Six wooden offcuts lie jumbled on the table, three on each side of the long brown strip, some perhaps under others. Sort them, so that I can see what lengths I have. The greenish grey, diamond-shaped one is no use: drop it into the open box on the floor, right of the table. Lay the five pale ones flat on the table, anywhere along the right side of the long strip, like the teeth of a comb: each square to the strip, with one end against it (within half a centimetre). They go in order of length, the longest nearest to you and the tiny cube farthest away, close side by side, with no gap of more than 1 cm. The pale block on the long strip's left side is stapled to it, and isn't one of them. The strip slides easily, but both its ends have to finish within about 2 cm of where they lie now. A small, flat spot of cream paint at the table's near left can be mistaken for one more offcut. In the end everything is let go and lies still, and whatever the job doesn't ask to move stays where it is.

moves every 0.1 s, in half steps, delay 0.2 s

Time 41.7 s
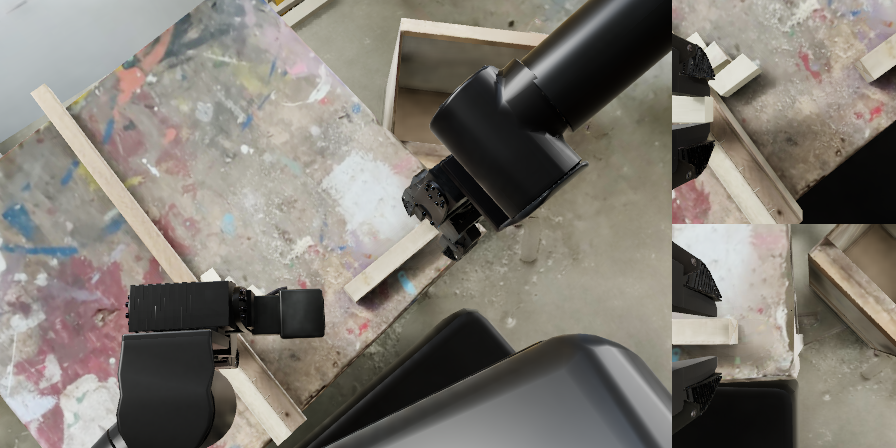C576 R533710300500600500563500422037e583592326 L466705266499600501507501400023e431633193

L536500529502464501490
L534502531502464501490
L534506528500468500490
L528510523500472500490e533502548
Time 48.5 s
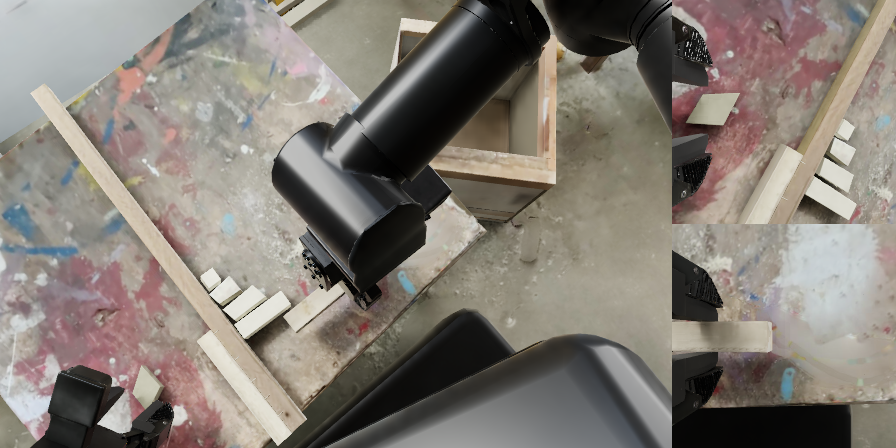C576 R502709282500600500563500423027e548601322 L435711245513590542595502467045e463646146

R480498499
R483500496
R481498492
R484498494
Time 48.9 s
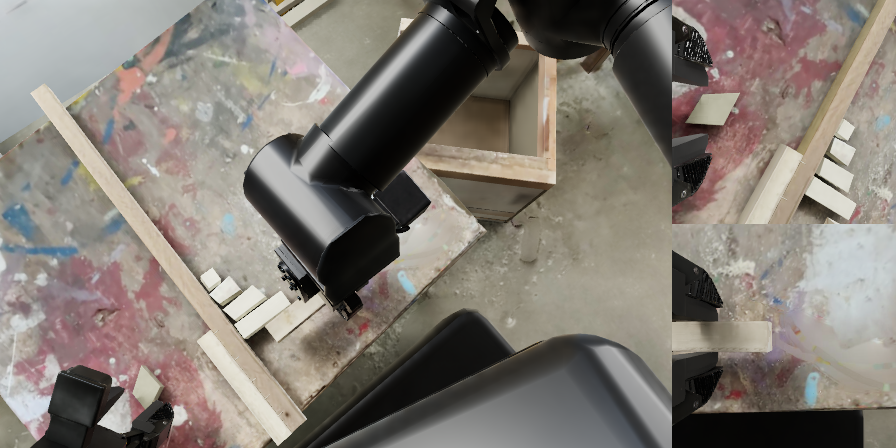C576 R497709279500600500563500423027e541600319 L435711245513590542595502467045e463646146

R485500493
R488500493e481490492
R488498493e481488492
R487498500
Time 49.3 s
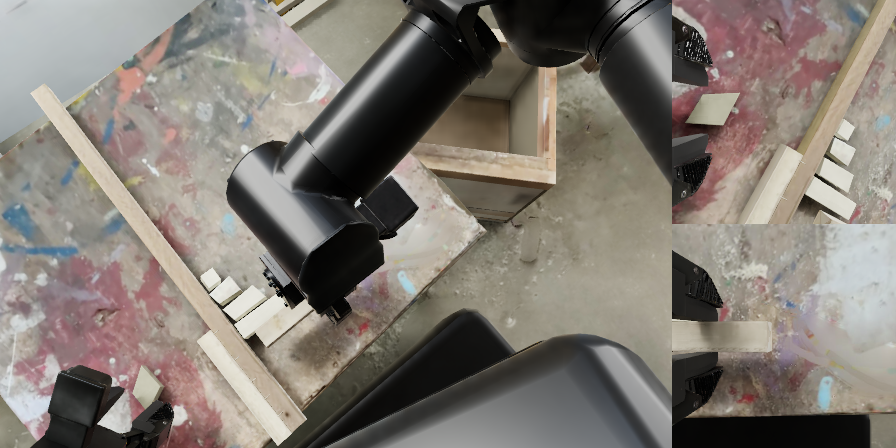C576 R493709277500600500563500423027e538600318 L435711245513590542595502467045e463646146

R492500501
hold
hold
hold
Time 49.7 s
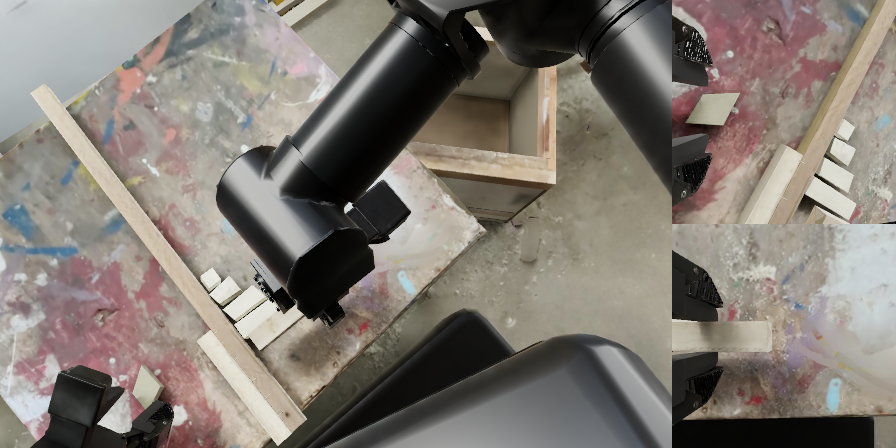C576 R492709277500600500563500423027e536599317 L435711245513590542595502467045e463646146

R501510496 L502514507
R501520493 L503528513
R501528493 L506530515
R498532496 L504526514
R498532496 L504518511
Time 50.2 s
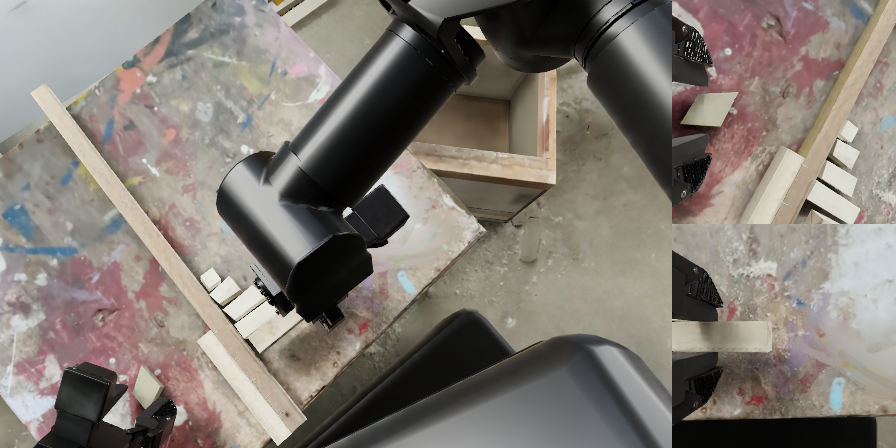C576 R491711276500600500563500423027e535600316 L436714246512590542595502468045e464647148

R499530494 L504512508
R498520496 L501504506
R500512497
R500506500 L500498503500500500478
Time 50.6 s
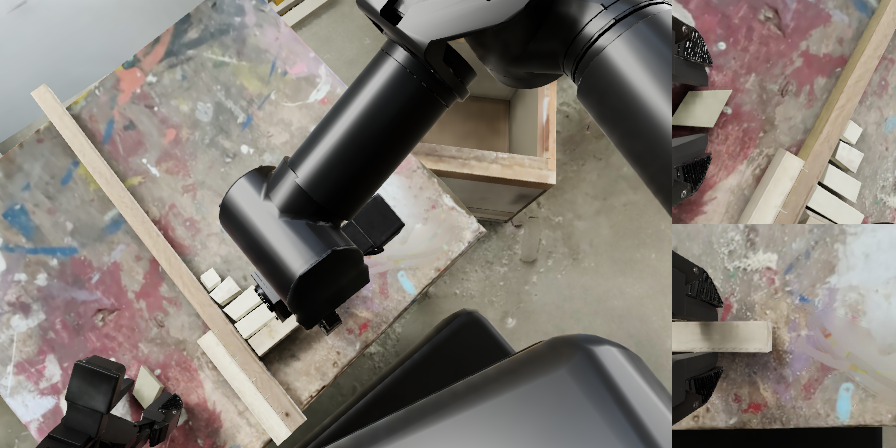C576 R491717275500600500563500423027e534603314 L436718248513590542595502468045e465648149

R501506498 L500500503500500500478
Re506514499 L499500502500500500482
Re506512499 L500500500500500500490
R501502498500500500514 L500500500500500500490
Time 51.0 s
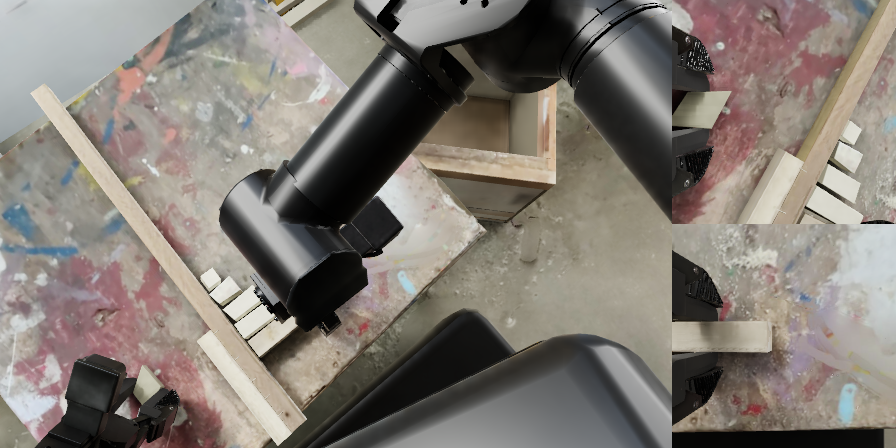C576 R490718275500600500563500423027e534604314 L436718248513590542595502468033e465648150

R501502498500500500508 L500500500500500500490
R503500500500500500506
hold
hold
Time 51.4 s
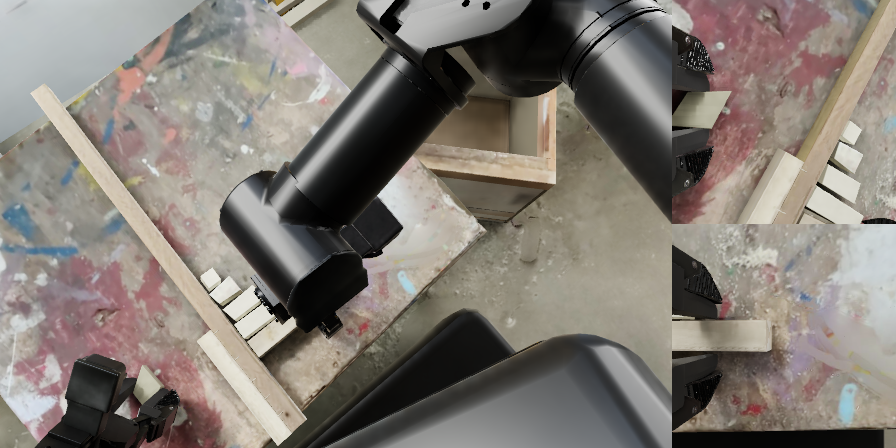C576 R491718275500600500563500423033e534605314 L436718248513590542595502468033e465648150

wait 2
R499472502 L501476506
R499444504500496500500 L502450510
R492446532500490503500 L506452536
R491464555500484503500 L511470556
R497486570503484500511 L519482568502504501490
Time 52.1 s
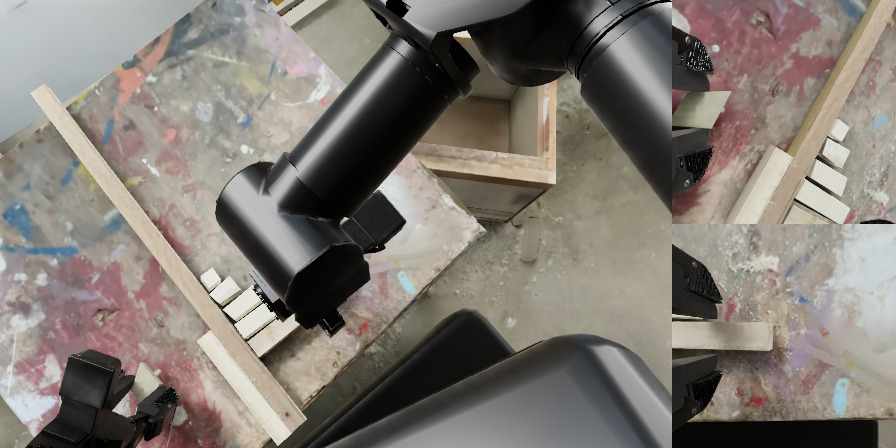C576 R491712276500600500565500424034e535602316 L437712249513590542595501468033e463648151

R500496570501484498511 L518488569
R501502571501486498509 L518492569
R501502574503488500500 L518492569
R500504572500488500500 L518492569
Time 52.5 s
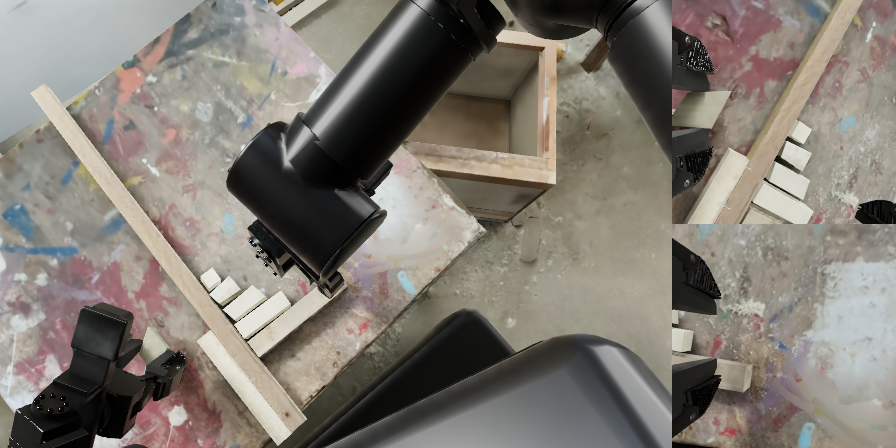C576 R489709288499600500573501432042e538592320 L440709262513590542594502467033e460650162

R500504578501488498500 L518490569
R500504578503488500500 L518490569
R499502577503488500500 L517490568
R500502578501488498500 L518492566500502500490
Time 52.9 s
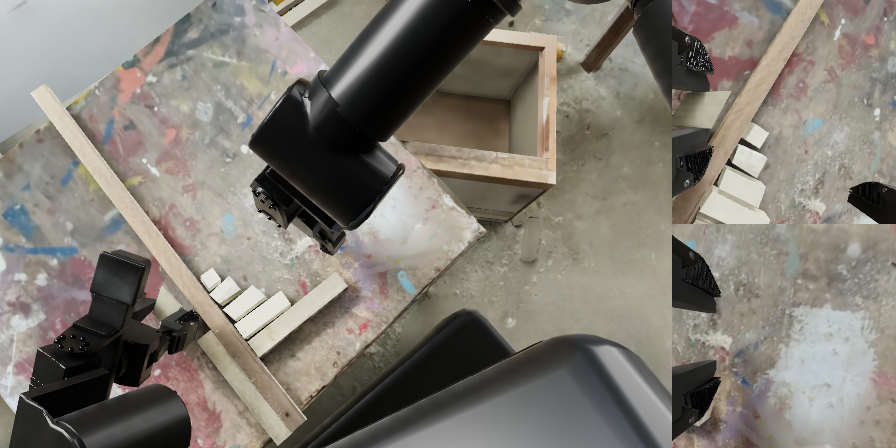C576 R488710302499600500580501440044e541586322 L444708275513590542594502467033e459652175

R499502580503488500500 L517492568
R499504580503490500500 L517492568
R499504577500490500500 L517490568
R498504578502488501500 L517490568
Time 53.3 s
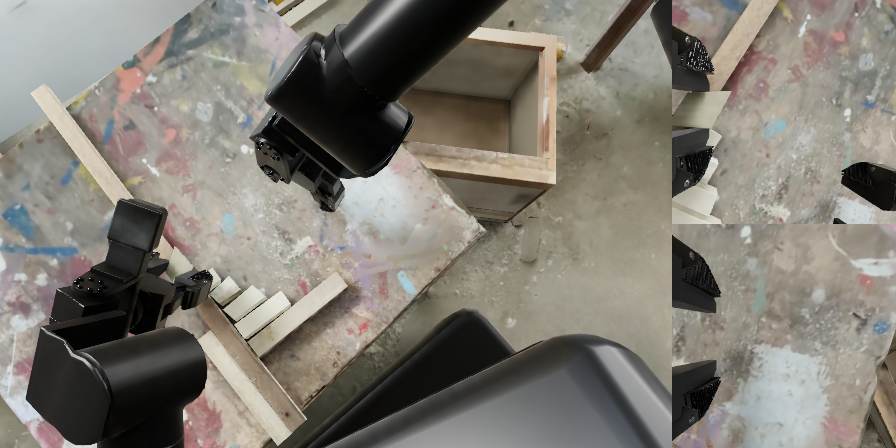C576 R488710316499600500586501448044e544583323 L448707289514590542594502466033e459652188

R501502581503488500500 L517490568
R500502578501488498500 L517492568500502500490
R499502580503490500500 L518492566e496476564
R500506578503490500500 L518490569e496474561
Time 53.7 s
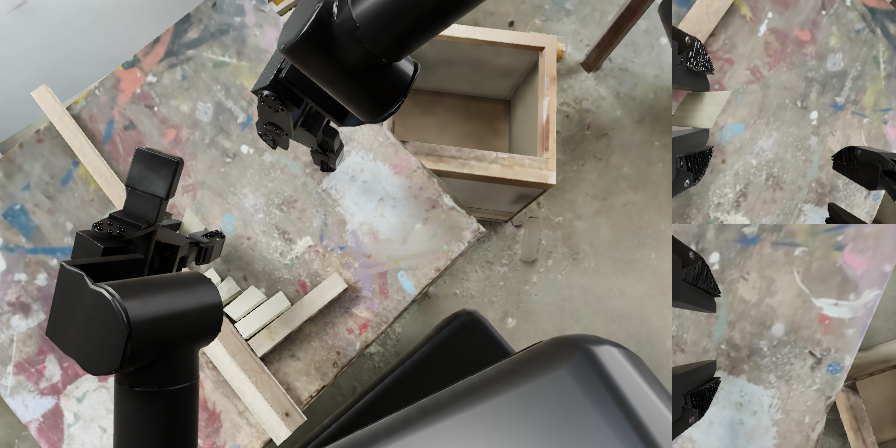C576 R487711330498600500590502457044e545584324 L452706302514590542594502466033e461650201

R500506575500488500500 L517490568
R501504550500494500500 L511494540
R504502524 L510500535
L508508538
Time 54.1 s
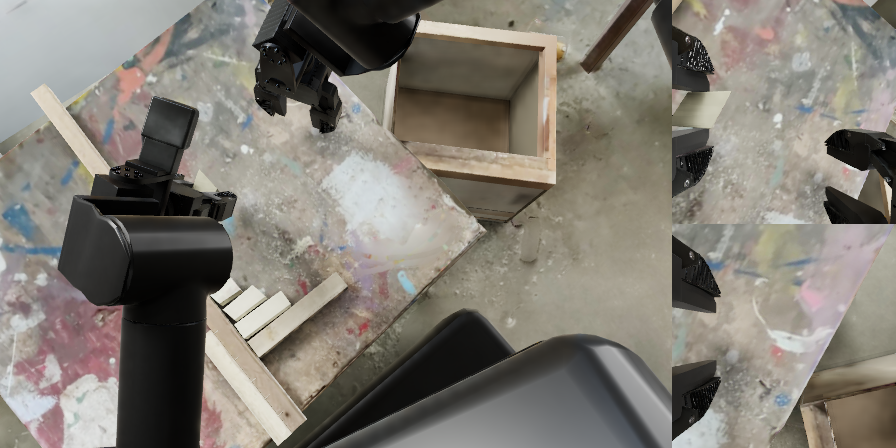C576 R486712344497600500593502465044e546586324 L455704314514590542594501465033e461645213

L514502543e481472536
L504498524
L500504516500502503490
L499512514
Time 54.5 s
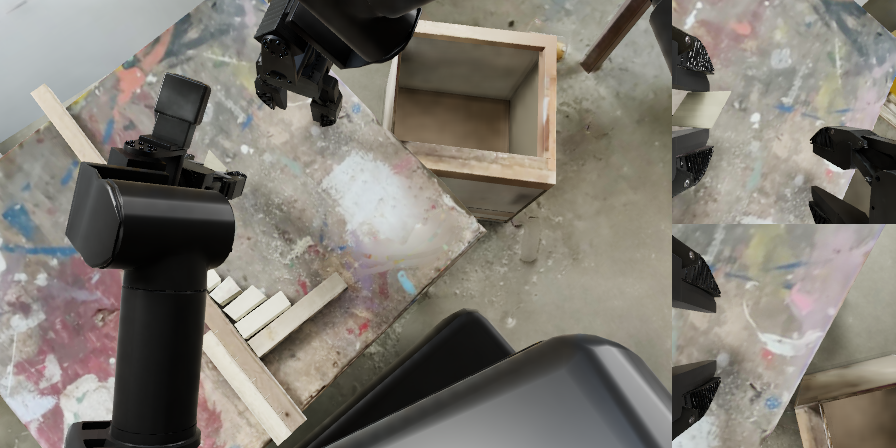C576 R486712345497600500593503465044e546587323 L458705322515590542594501465033e460642219

L504510517
L503506518
L503504515
L503504513
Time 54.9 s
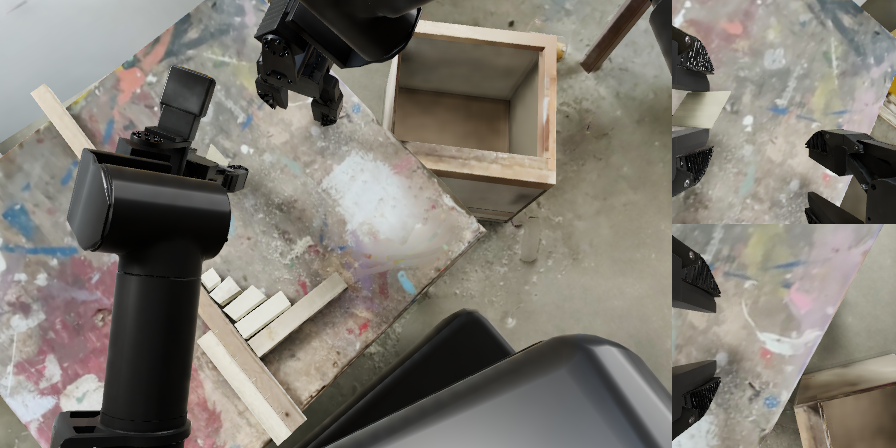C576 R486712345498600501593502465044e546587323 L458707325514590542593502465033e459639222

L503506513
L503506513
L501502508
L500498503
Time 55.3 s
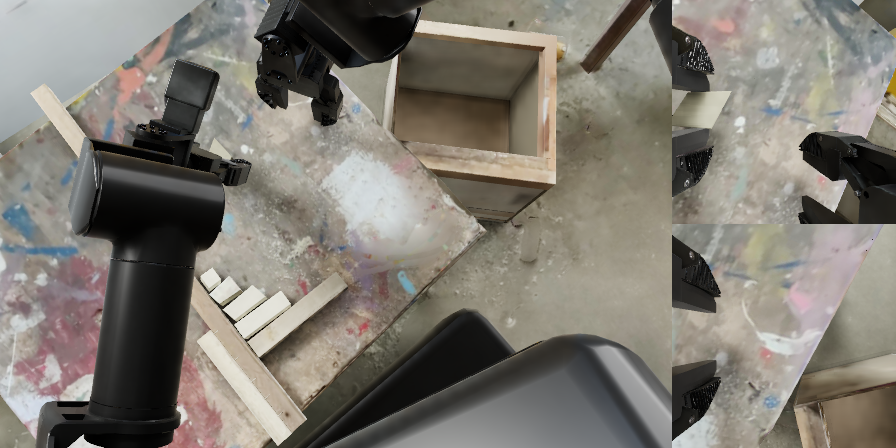C576 R486712345498600501593502465044e546587323 L459709327514590542593502465033e457637224

hold
hold
hold
hold
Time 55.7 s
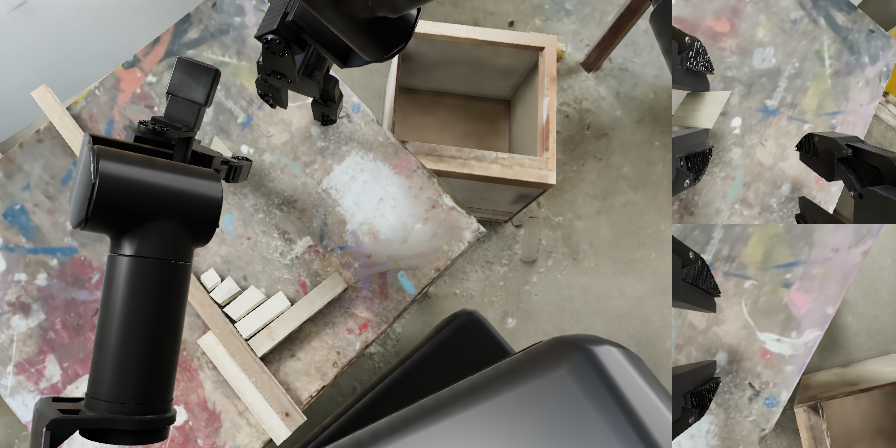C576 R486712345498600501593502465044e546587323 L459709328514590542593502464033e457636225

L499514502
L499528502498498499490
L497540500
L499540502
L497530500
L499516502
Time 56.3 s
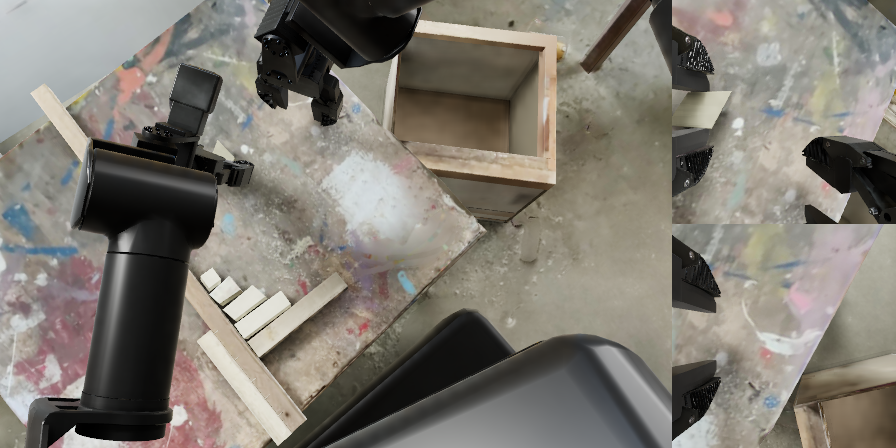C576 R486712345498600501593502465044e546587323 L459715328514590541594501465033e456635226

L497504503
hold
L500500500500500500514
L500500500500500500510
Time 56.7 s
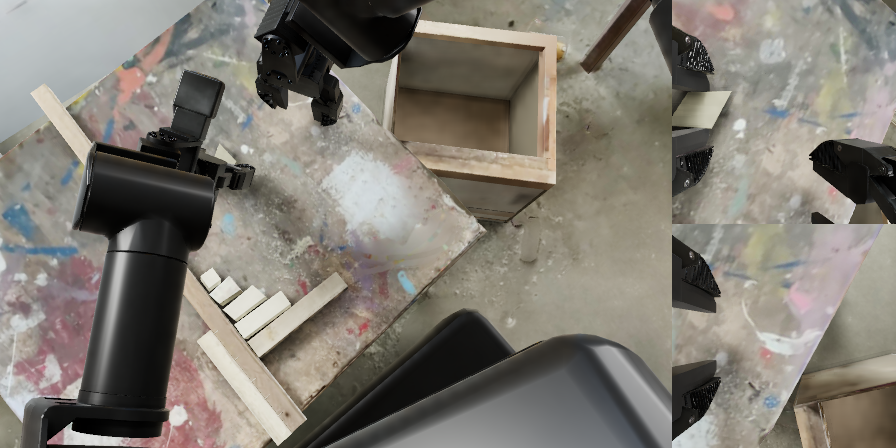C576 R486712345498600501593502465044e546587323 L459718328514590541594502465033e456634227

L498500499500500500507
hold
hold
hold
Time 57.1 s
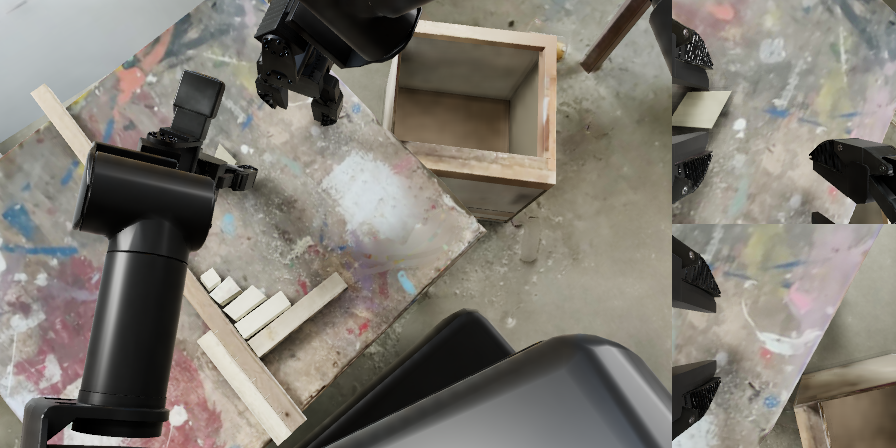C576 R486712345498600501593502465044e546587323 L459718328514590541594502465041e455634226

hold
L495478488
L486458476
L467460468
L452472463e445494463
R477500487 L442484460e444490461
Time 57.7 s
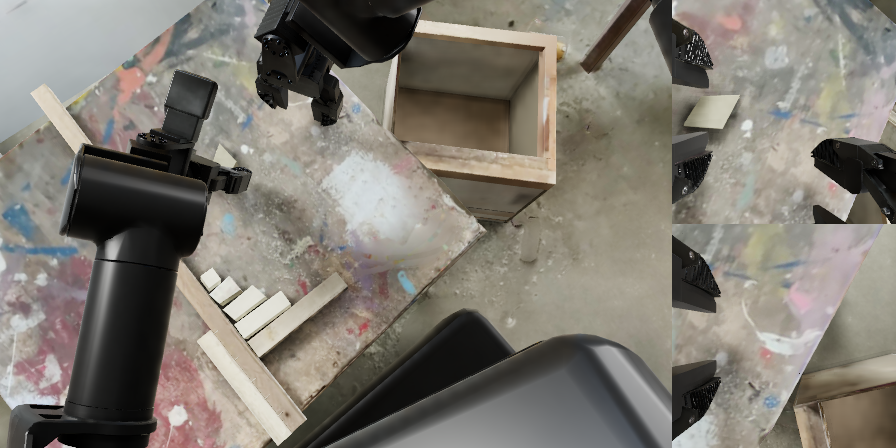C576 R486712345498600501593502465044e545587323 L457712325514590541594502465041e452634223

R458500473 L437484463
R442498460 L440486466
R442498463 L440486466
R440500463 L440486466
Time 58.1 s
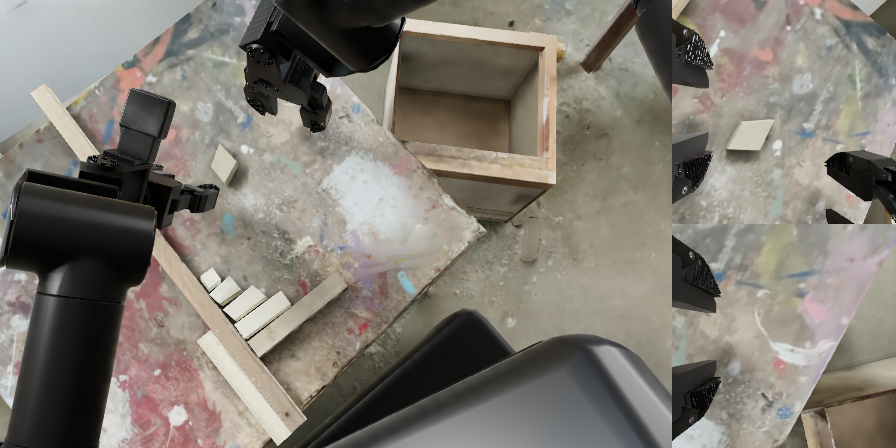C576 R481712342498600501594502465044e541588322 L446709317514590541594501465041e442633215

R440500463 L439484468
R441500464 L439484468
R441500464 L439484468
R441500464e469530475 L440486466
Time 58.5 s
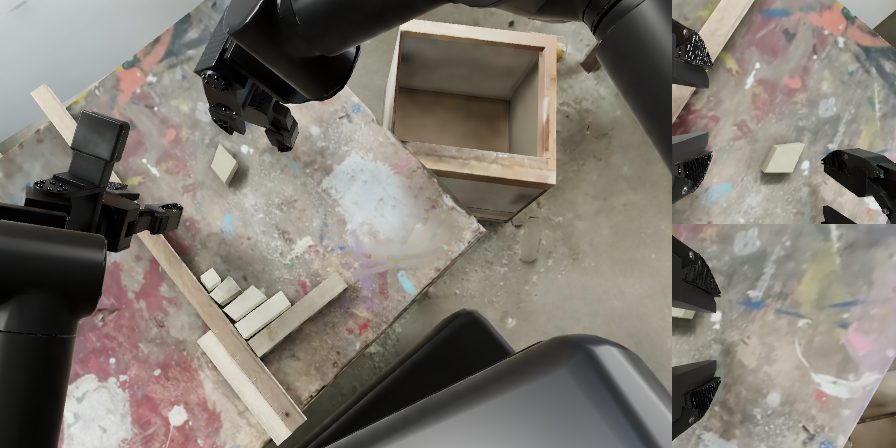C576 R470712334498600501594502465044e533591317 L434707310514590541594501465041e435632208

R441500462e470532473 L438486465
R462500474 L437484466
R485498490 L437484466
R501498506 L463488482
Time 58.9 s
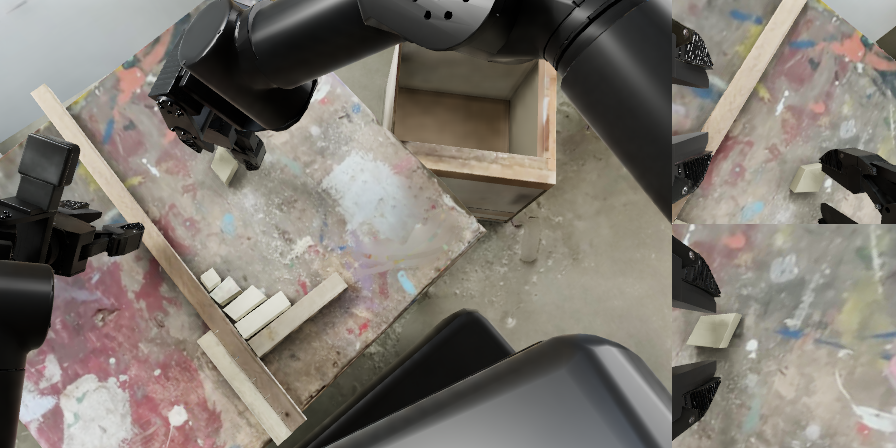C576 R459712327498600501594502465044e527595312 L423705302514590541594501465041e429629201

L467490483
Re512514505 L467490483
Re513518506 L458490478
R499502492 L475492490
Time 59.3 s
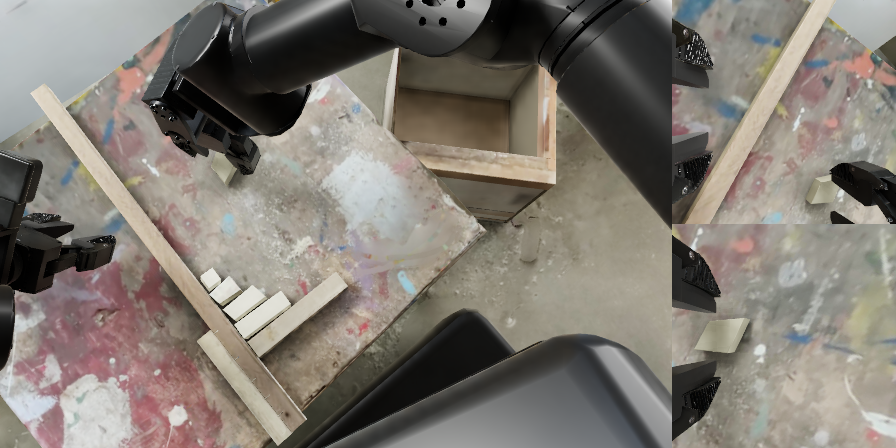C576 R458712327498600501594502465044e526596312 L415703298514590541594501465041e426627196

R499502494 L481494492
R499500502 L481494492
L478494489
L482494493
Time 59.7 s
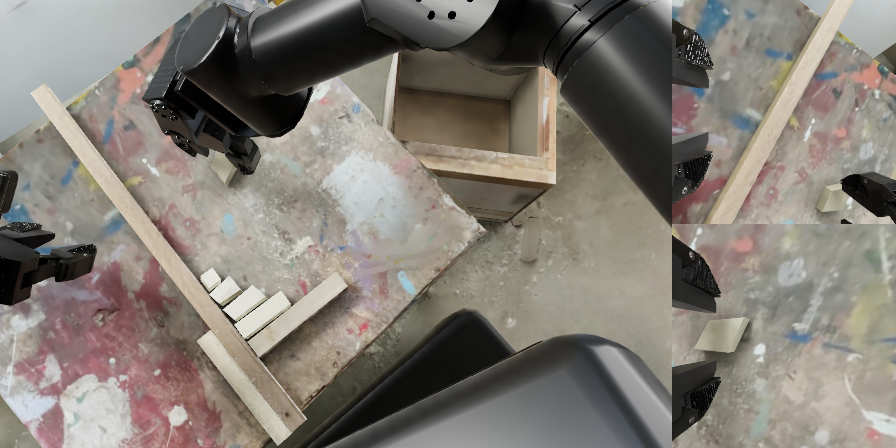C576 R458712327498600500593502464044e528597312 L410702295514590541594501465041e424625194

L484494494
Re509512502 L484494494
Re509512502 L484494494
R500502497 L487494494
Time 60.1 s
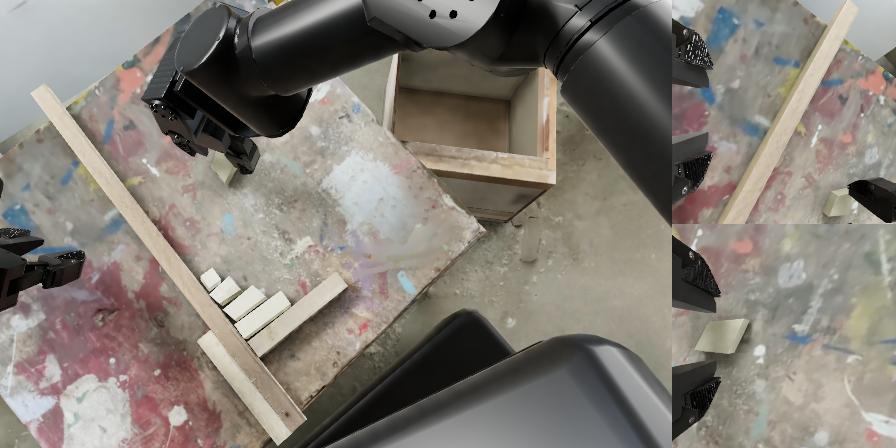C576 R458712327498600501594502465044e528598312 L407701293514590541594501465041e423624192

R498500499 L491496498
L494496501
L499496502
L499496502
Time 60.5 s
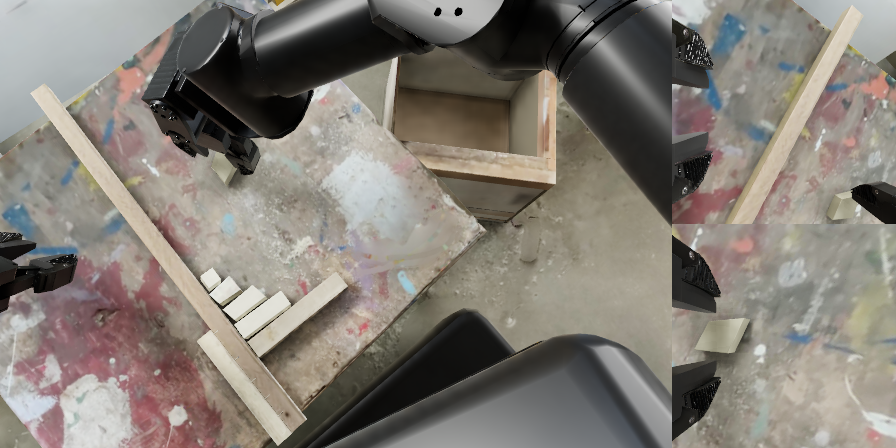C576 R458712326498600500593502465044e529599313 L405701292514590541594501465041e422624191

L499496502
hold
hold
hold
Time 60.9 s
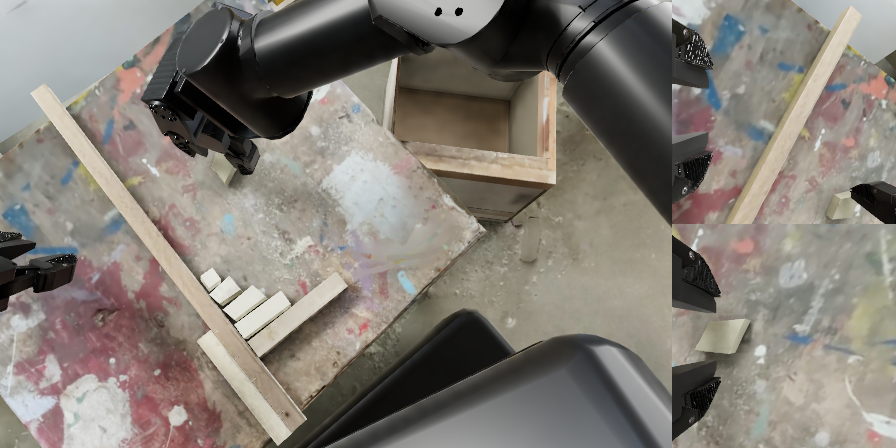C576 R458712327498600500594502465044e529599312 L405701292514590541594502465041e422623191

hold
R502510501
R502520501501502498500
R501528498
R500528497
R502522501
R500514500
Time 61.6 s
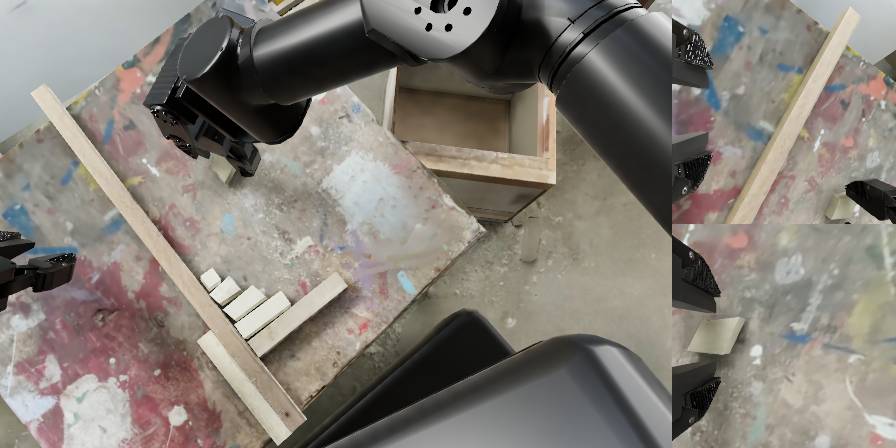C576 R458716327498600501593502464044e528602311 L405701292514590541594502465041e422623191

R498508499
R498504499
R498502499502498501478
R500500500502498501478
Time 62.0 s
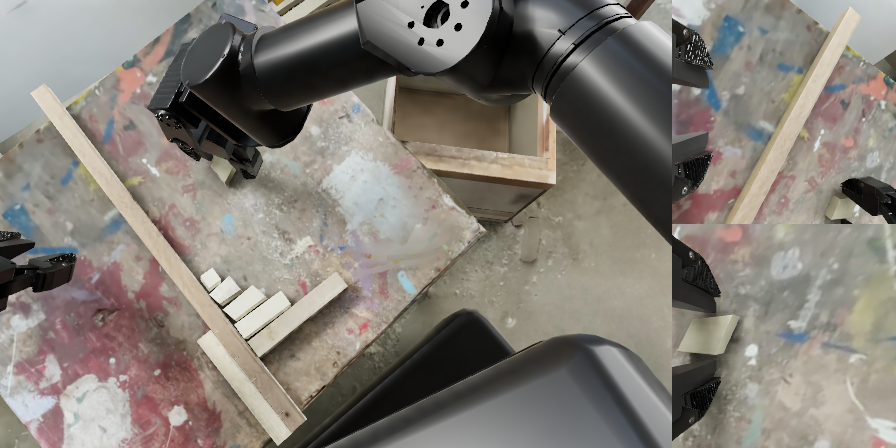C576 R458718327499600501593502463044e527604310 L405701292514590541594502465041e422623191

R500500497500498500482
R497500500500500500490
R499500502500500500490
R501500498500500500490
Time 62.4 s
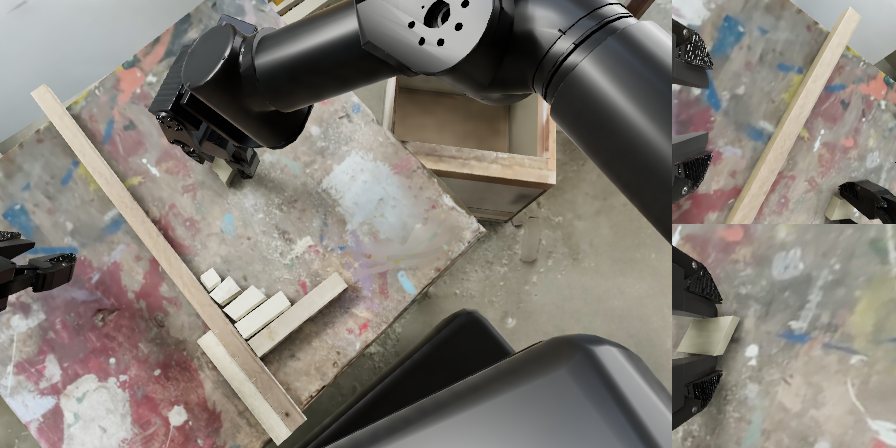C576 R458718327498600501593502464033e528604310 L405701292514590541594502465041e422623191

R507476501500504500490
R512452505500510500490
R528454520499524502490
R543470523499534502490
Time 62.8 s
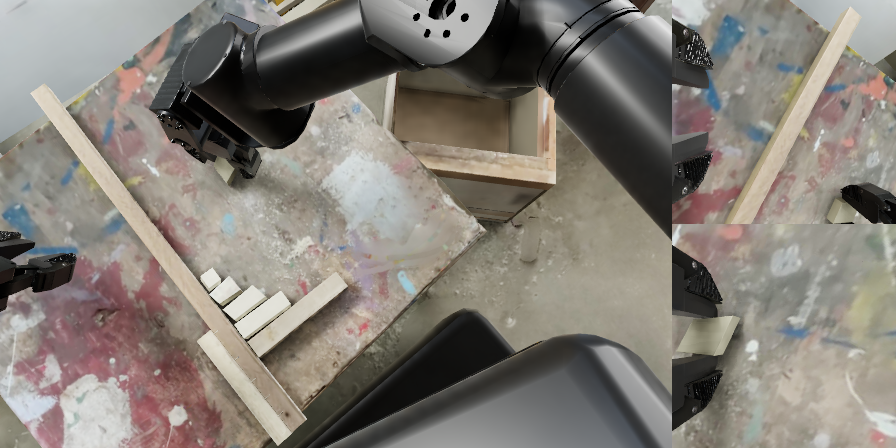C576 R459716327499600502592502462033e529602312 L405701292514590541594502465041e422623191

R558488530500536500490
R556490526499534502490
R537494518499524502490
R539494519500522500490
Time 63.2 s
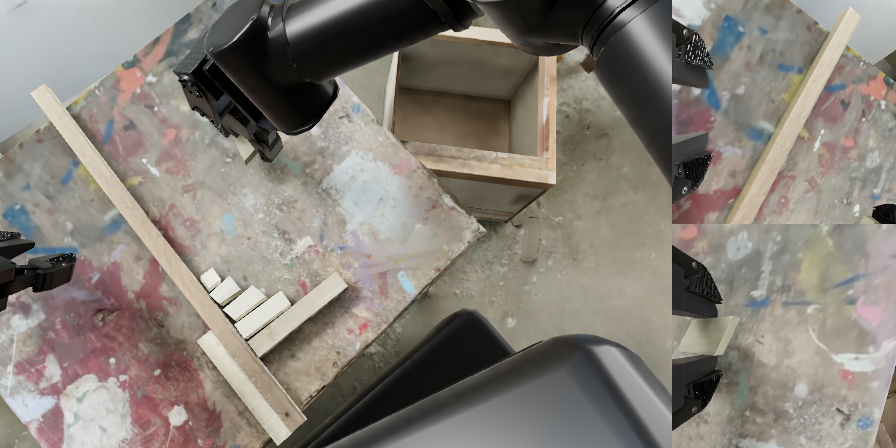C576 R469711333499600502581502441033e537597318 L405701292514590541594502465041e422623191

R546494523499528502490
R545496527500526500490
R543496523500524500490
R550496521499530502490
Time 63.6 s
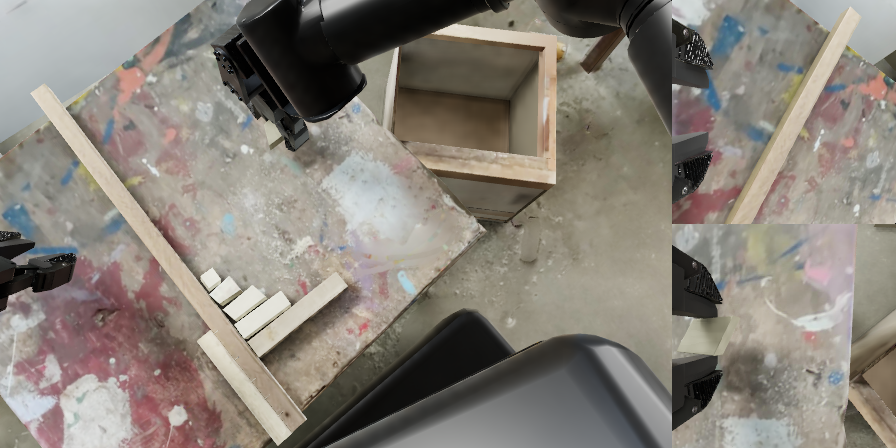C576 R479710339499600502568502427033e545596322 L405701292514590541594502465041e422623191

R546498523500526500490
R543498520499524502490
R551496524499528502490
R548498527500526500490
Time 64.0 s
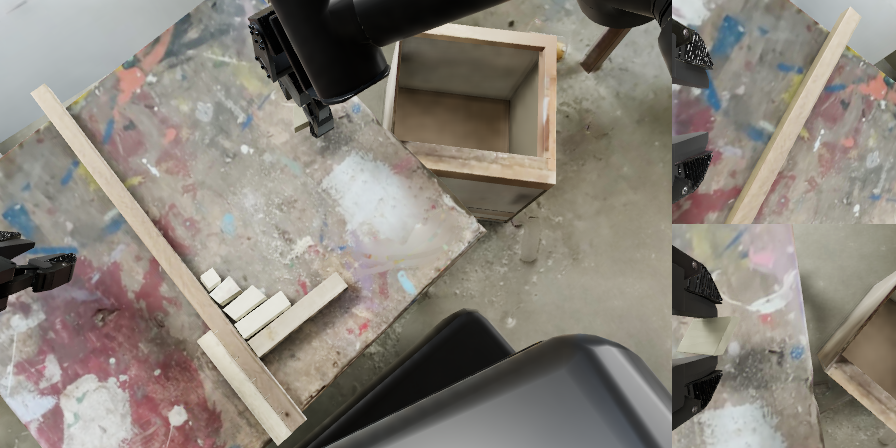C576 R489710344500600502553502415033e552596324 L405701292514590541594502465041e422623191

R542498522499524502490
R549496525499530502490
R548498527500526500490
R543498523499524502490
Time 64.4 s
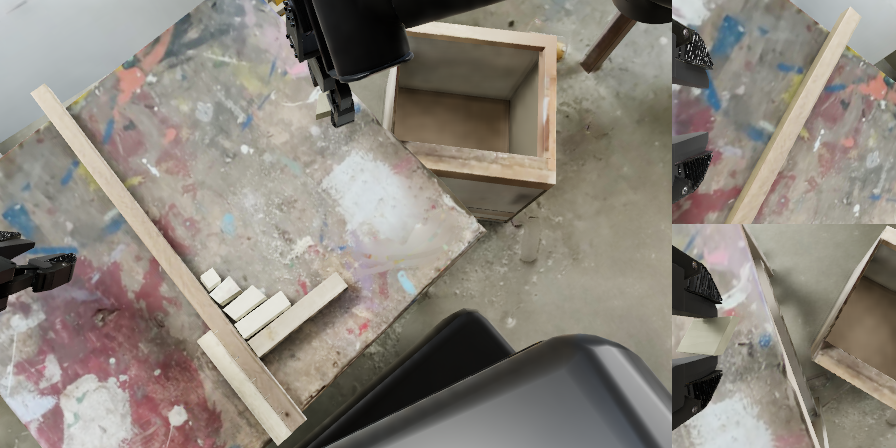C576 R499709349500600502536502407033e560596326 L405701292514590541594502465041e422623191

R551496526499530502490
R548498527500526500490
R545498527500526500490
R553496530500530500490
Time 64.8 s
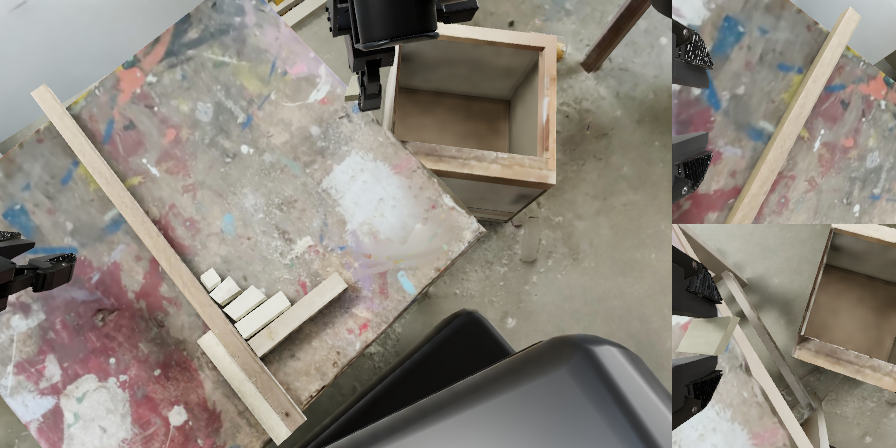C576 R510709355500600501517501401033e567596326 L405701292514590541594502465041e422623191

R549496532500526500490
R547500528500518500490
R553502530500518500490
R560502534500518500490
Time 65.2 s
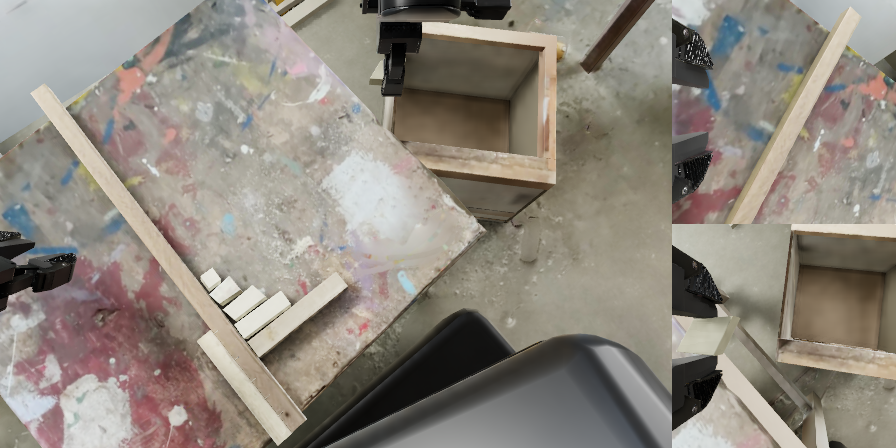C576 R520708360500600501500501400033e573597326 L405701292514590541594502465041e422623191

R557508534500514500490
R559516533499512502490
R564522532500514500490
R564530532501514498490
